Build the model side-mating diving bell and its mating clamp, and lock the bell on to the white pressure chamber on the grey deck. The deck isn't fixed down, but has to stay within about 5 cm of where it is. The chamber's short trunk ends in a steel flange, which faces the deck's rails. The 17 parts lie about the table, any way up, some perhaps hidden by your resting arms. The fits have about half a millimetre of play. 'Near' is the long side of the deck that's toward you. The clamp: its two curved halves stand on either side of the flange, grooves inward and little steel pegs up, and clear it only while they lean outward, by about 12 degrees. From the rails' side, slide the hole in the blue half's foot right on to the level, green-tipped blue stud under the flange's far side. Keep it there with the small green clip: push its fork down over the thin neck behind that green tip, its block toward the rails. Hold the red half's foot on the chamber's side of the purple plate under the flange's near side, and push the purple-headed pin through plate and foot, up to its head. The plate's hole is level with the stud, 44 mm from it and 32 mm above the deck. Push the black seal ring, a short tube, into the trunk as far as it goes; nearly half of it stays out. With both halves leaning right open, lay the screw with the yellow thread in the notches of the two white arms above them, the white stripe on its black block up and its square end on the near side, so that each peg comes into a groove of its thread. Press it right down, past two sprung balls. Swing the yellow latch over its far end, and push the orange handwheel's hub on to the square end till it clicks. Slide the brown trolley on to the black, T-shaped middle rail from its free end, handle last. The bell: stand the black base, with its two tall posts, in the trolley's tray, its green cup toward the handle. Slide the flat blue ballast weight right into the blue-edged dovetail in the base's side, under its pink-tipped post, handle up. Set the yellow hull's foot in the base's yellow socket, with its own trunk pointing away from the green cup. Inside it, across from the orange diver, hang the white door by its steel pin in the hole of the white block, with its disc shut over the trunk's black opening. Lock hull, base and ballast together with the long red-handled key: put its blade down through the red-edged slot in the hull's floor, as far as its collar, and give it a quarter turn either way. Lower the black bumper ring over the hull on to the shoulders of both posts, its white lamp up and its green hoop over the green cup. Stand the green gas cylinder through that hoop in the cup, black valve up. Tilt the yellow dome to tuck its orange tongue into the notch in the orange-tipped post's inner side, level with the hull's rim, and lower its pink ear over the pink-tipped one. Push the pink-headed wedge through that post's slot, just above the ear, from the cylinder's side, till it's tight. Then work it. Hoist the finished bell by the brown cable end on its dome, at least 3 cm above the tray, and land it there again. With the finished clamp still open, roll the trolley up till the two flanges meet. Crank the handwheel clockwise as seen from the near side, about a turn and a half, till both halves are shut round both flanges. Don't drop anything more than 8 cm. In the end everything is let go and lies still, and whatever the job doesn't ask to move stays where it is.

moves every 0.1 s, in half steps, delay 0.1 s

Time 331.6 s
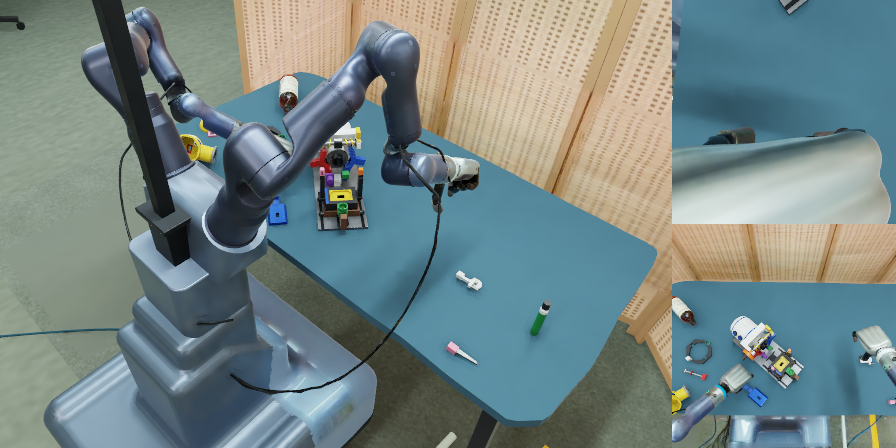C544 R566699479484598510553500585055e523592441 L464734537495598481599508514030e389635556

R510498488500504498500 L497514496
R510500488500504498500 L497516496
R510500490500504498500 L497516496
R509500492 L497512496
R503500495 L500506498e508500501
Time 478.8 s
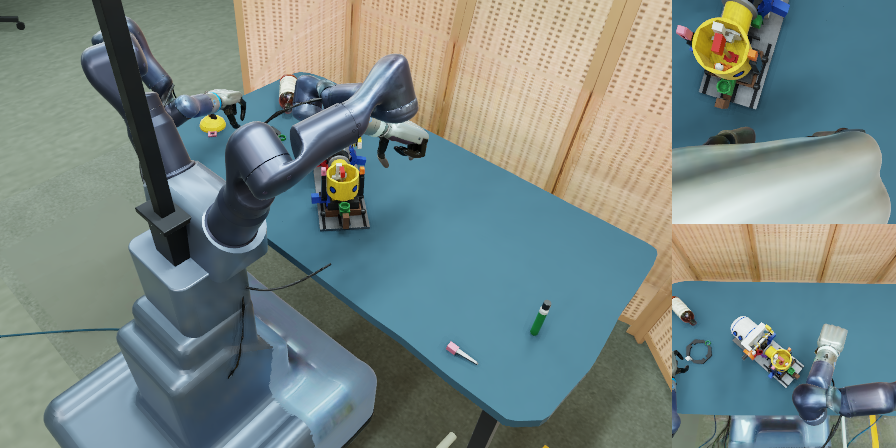C544 R543690505495596528592493539054e529617450 L433726597541591507514486598033e380639553

R543476468491490498500 L496510521491484508500
R558470461491492498500 L501508526490482510500
R534484475 L503504516493488505500
R532484474496498501500 L503500516493488505500
R540480466494496501500 L496502521492486510500
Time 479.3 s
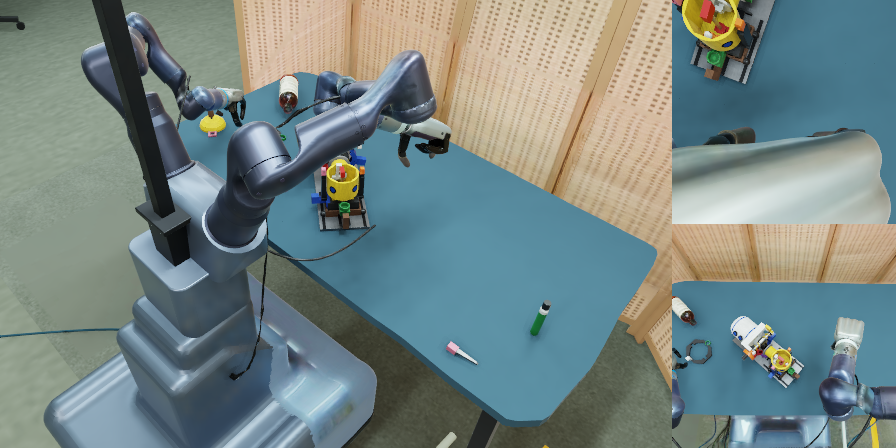C544 R552685499495597523589494545054e533610439 L432728601534594505503493600033e385638555

R552476462494498501500 L503498526491484508500
R530488474 L503500514495490505500
R525490481499500504500 L506508509496494503500
R525492479497498505500 L501518508496494503500
R527490479 L505518505496494501500
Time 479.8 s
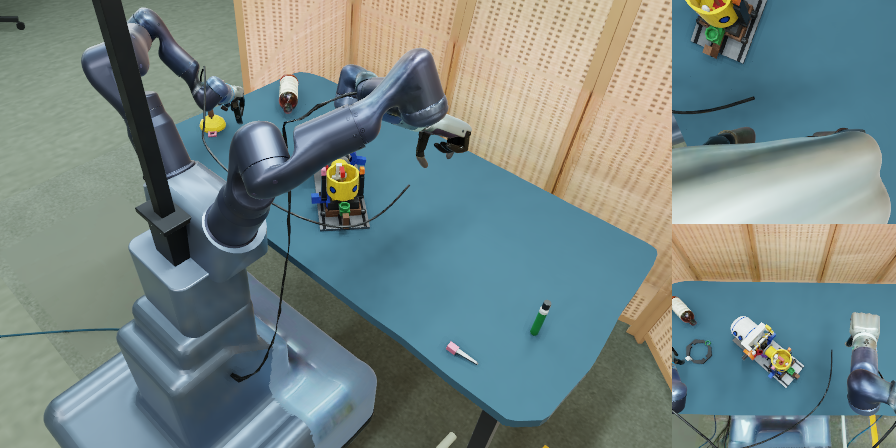C544 R563679492494598518588497547054e534603427 L431729606527596504492498600033e392636556

R519494484496500503500 L507516503496496503500
R514496487 L507510503
R510498490 L506512499
R510498490 L504514499
R510498490 L506516497
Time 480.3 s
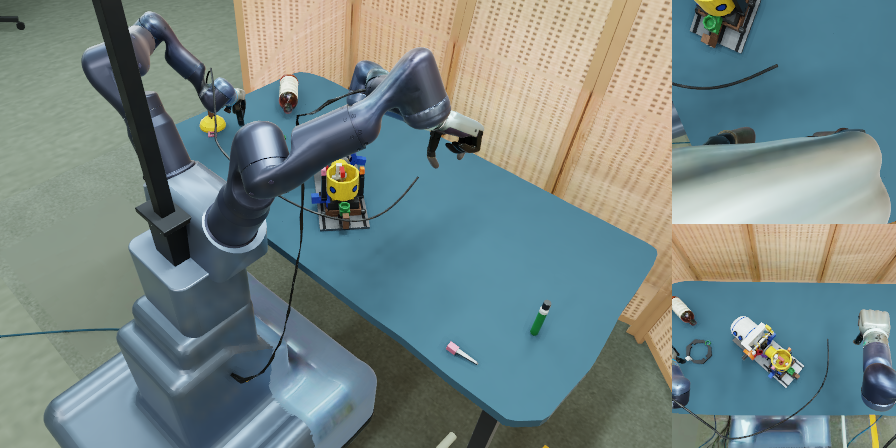C544 R566678489493598517588498548054e534600421 L432733607526597503490500600033e394638556

R510498490498500502500 L506514499
R508498490 L506514499
R509498492 L504512499
R505500495 L504508497
R501502496 L504504499
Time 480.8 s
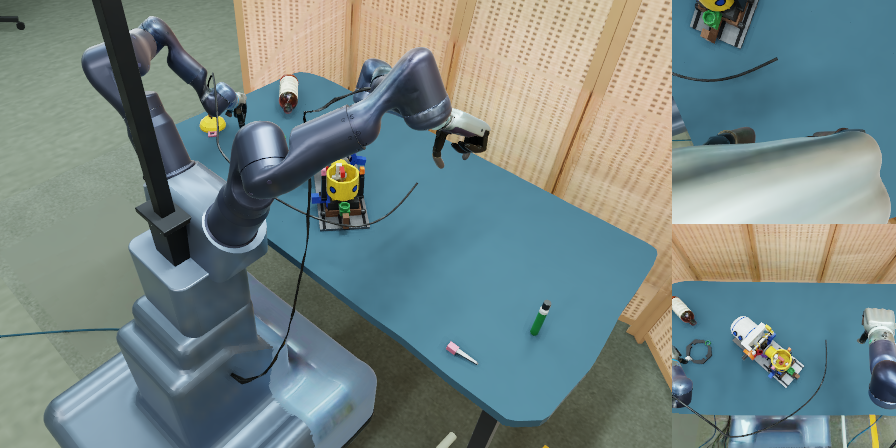C544 R568676488492598516588499548054e533599419 L432735607526597503490500600033e395640555

hold
R500504498
hold
R500504498
hold
hold
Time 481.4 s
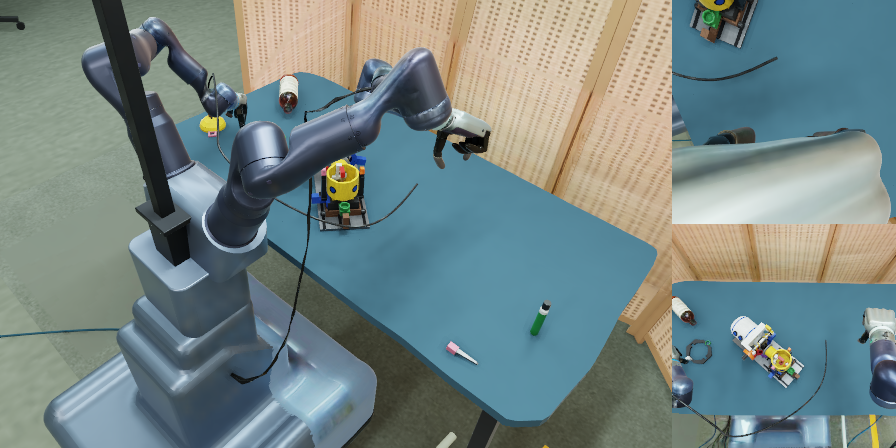C544 R569677487492598516588499548054e533599419 L432736607526597503490500600033e395641555

hold
L502504500
L504510499
L504514499
L504514499
L504512499
L504508499
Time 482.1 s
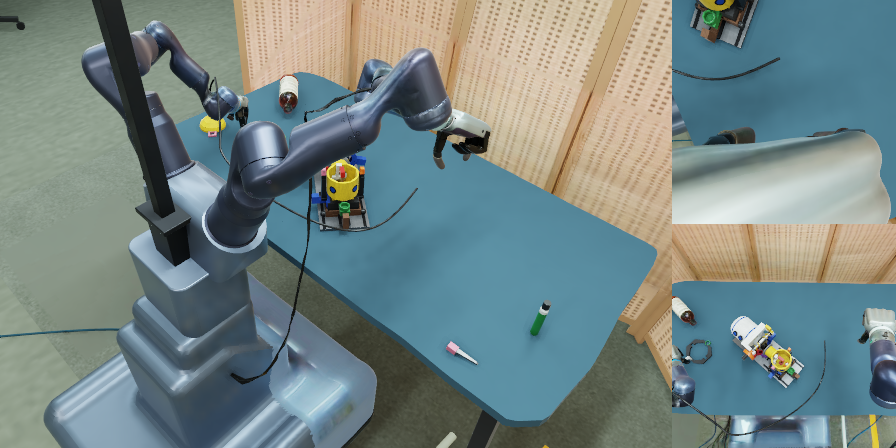C544 R569677487492598516588499548055e533599419 L433738607526597503490500600033e397643555

L504508499
L504510499
L504510499
L502508500
L502508500
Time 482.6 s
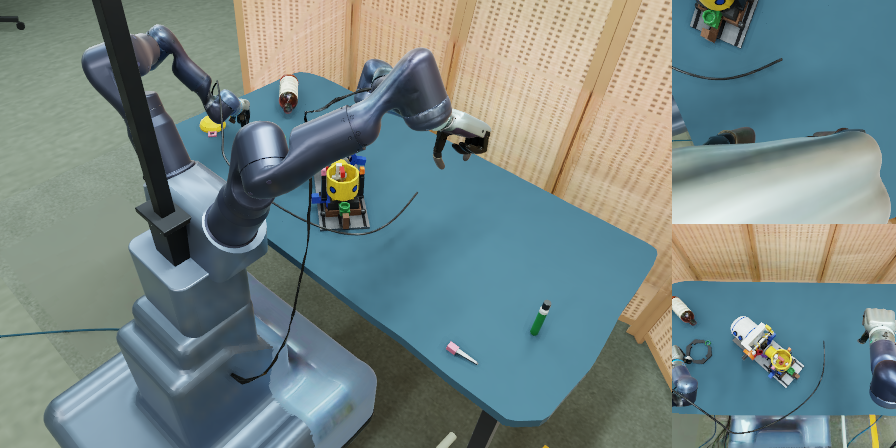C544 R569677487492598516588499548055e533599419 L434740607526597503491500600033e398645554

L502508500
L502506500
L502504500
L502506500
L502506500
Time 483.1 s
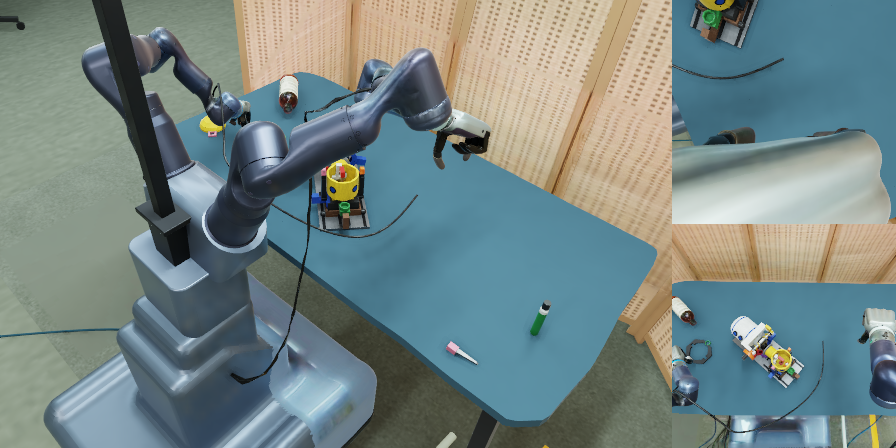C544 R569677487492598516588499548055e533599419 L434742607526597503491500600033e398646554

L502504500
hold
hold
hold
hold
L500500500500500500468
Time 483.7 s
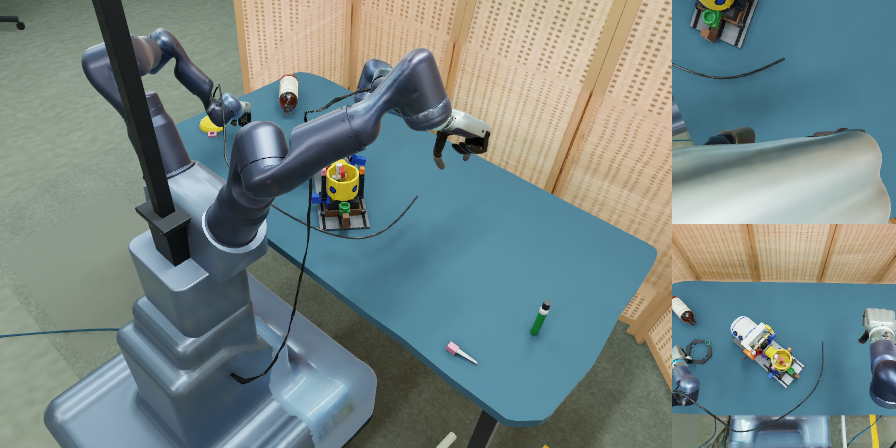C544 R569677487492598516588499548055e533599419 L435743607526597503491500600033e399647554

L500500500500500500468
L500500500500500500488
L500500500500500500488
L500500500500500500488
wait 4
L500478500
L500456500
L519430490502512498490
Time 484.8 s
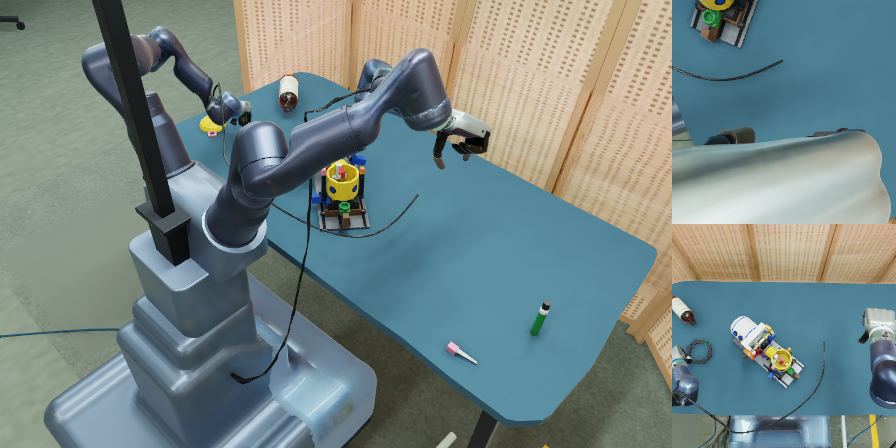C544 R569677487492598516588499548055e533599419 L435739606526597502491500600017e398643555

L538418477502526498490
L549416470504534497490
L551416470505536495490
L553420466503538495490
L554422463504538497490
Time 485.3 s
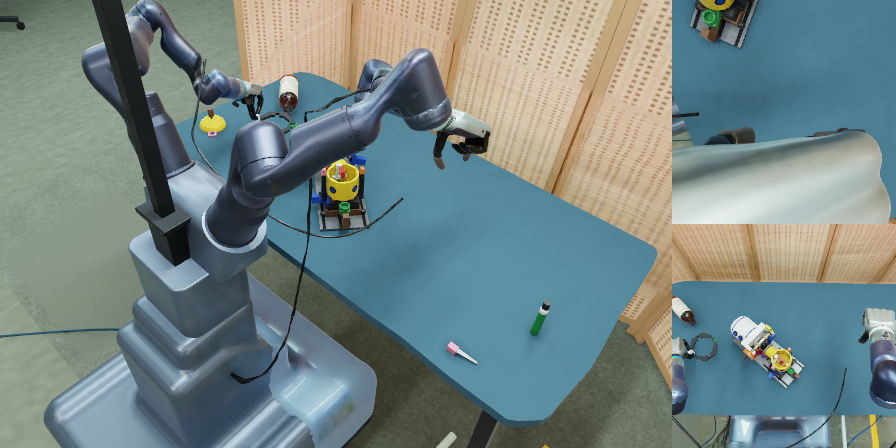C544 R569677487492598516588499548055e533599419 L446721598529596496517499599017e394628557

L556424461504538497490
L557424459502538498490
L559424455500538498490
L560424452500538498490e487434484
L561428446500538500490e491438483
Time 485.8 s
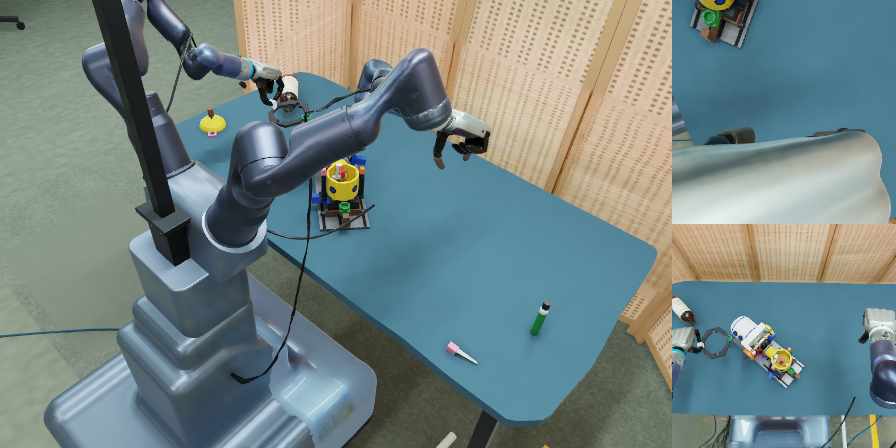C544 R569677487492598516588499548055e533599419 L462700586527595486552498585017e391609555

L560430442500536500490
L555446445500532500490
L550462452500530500490
L541474458498524500490
L543480457500524500490
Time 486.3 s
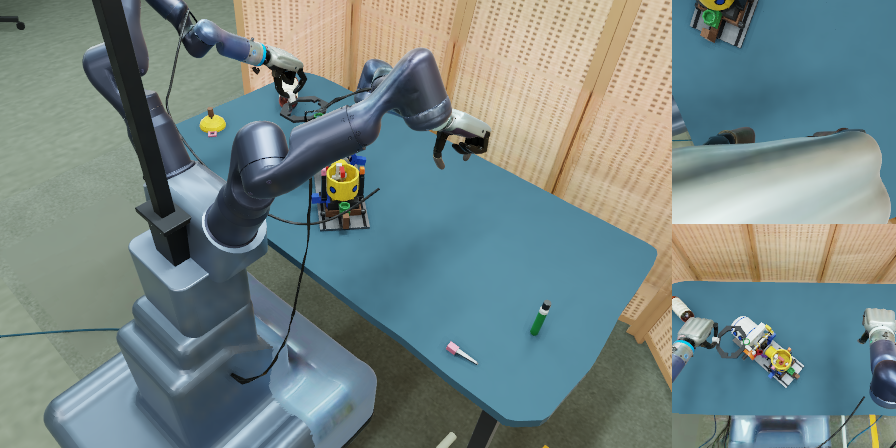C544 R569677487492598516588499548055e533599419 L474689574522595479573498569017e391599552

L546488453500528502490
L543492455500524502490
L542502454500524500490
L544512451500526502490
L544512451500524502490
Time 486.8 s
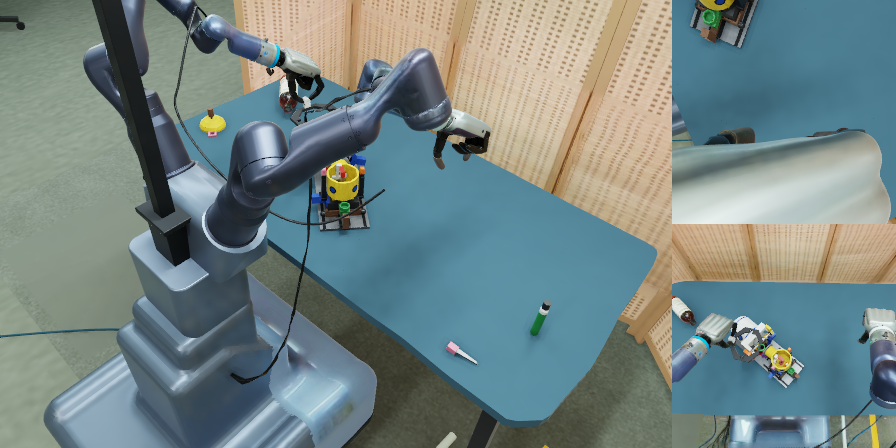C544 R569677487492598516588499548055e533599419 L485687562516596475586499551017e396598552

L544516451502524502490
L543524449502526502490
L543526447500526500490
L543526449500524500490
L544526451502524502490e545522502
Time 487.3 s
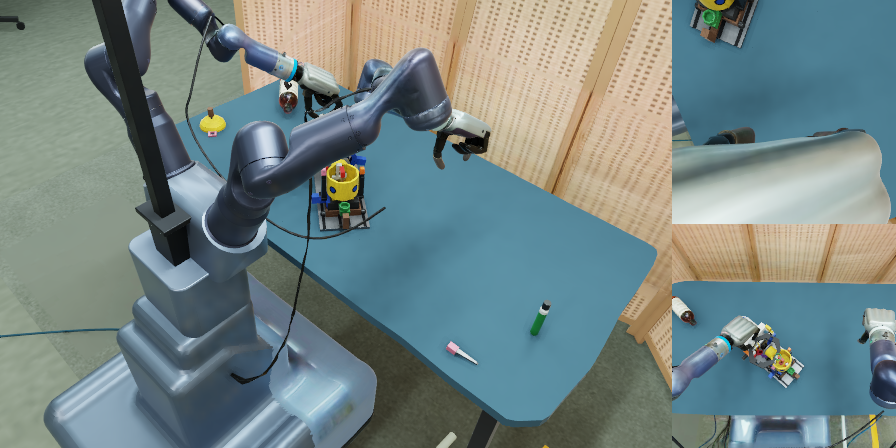C544 R569677487492598516588499548055e533599419 L497693550509596474595499531017e404604554

L538524454502522502490e542518498
L523516471500514502490
L518518478500510500490
L517520483502510500490
L516518479500510500490
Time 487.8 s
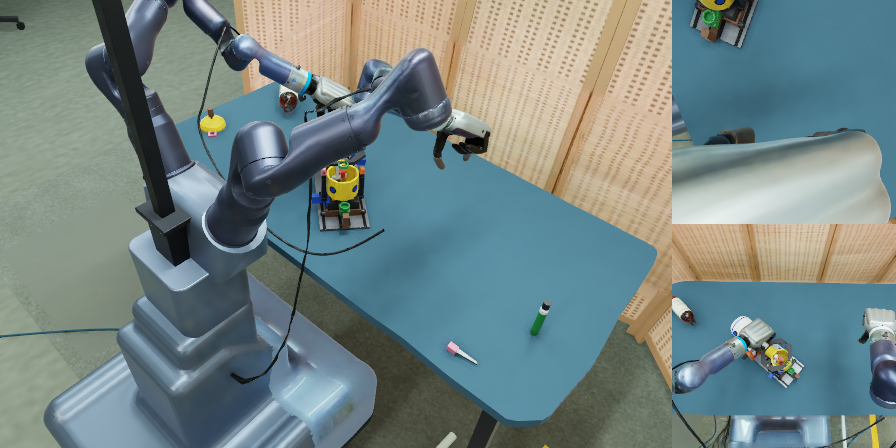C544 R569677487492598516588499548055e533599419 L504699541504596474599500515017e412609554

L514514485500508500490
L510508488
L505508493
L502512500
L501514504
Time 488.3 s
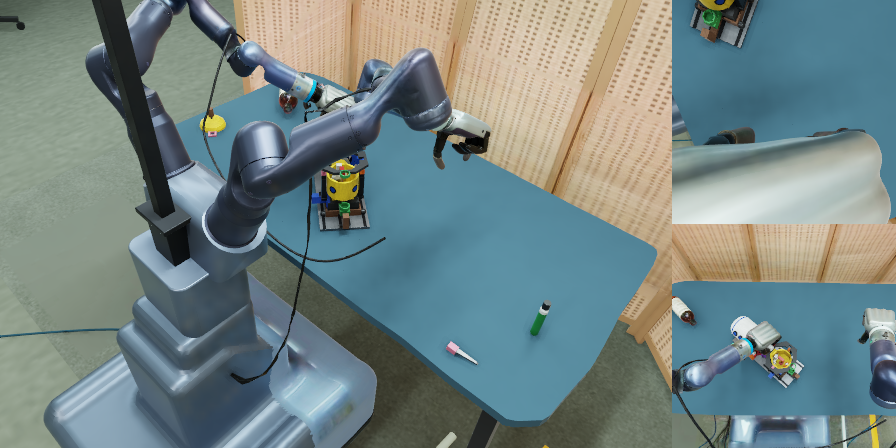C544 R569677487492598516588499548055e533599419 L506702538503596474599500511017e415612554

L501512504
L501512504
L501510504
L500504502
hold
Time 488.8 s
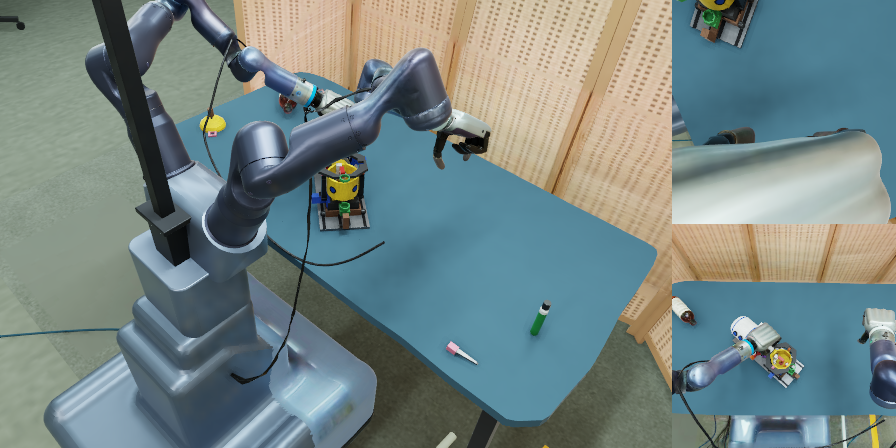C544 R569677487492598516588499548055e533599419 L506705538503596474599500512017e415616555

hold
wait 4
L501502504502502498490
L501504506501504496490
L499508504
L498508500
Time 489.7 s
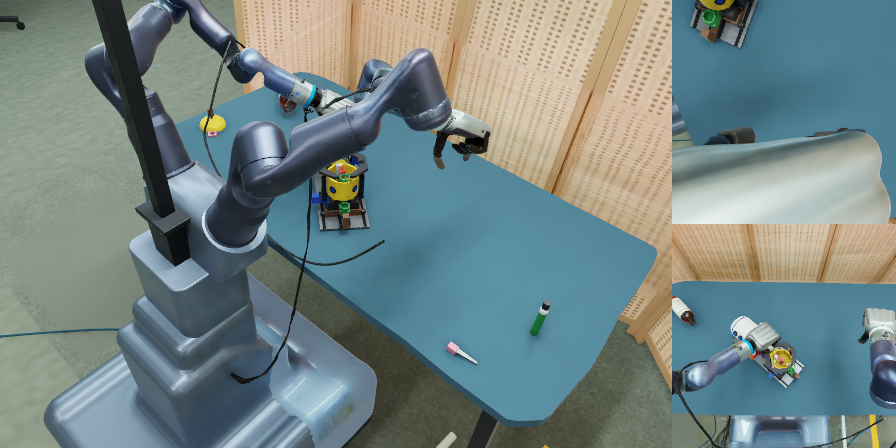C544 R569677487492598516588499548055e533599419 L507705539504597474599498510017e413618555

L500506498
hold
L500504502
L501504504
L501504504
